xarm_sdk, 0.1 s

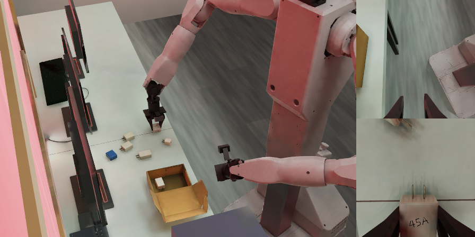R 360 -551 21, 9 22 -97, 93 -38 0, 40. L 387 -53 132, -28 -60 -75, -91 41 1, 23. Base. Head -44 60. Camera 1360 852 1548, -48 -59 -65, -78 63 0
right.set_servo_cartesian([360.2, -550.7, 21.3, 180.0, -14.1, 67.7])
right.set_gripper_position(378)
left.set_servo_cartesian([386.8, -52.7, 131.6, 179.5, -41.3, -114.1])
left.set_gripper_position(216)
base.move(0.0, 0.0, 0.0)
head.move(-43.8, 59.6)

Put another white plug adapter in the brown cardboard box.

right.set_servo_cartesian([360.9, -547.9, 22.0, 180.0, -14.2, 67.9])
right.set_gripper_position(324)
left.set_gripper_position(228)
base.move(-0.3, -0.2, 0.0)
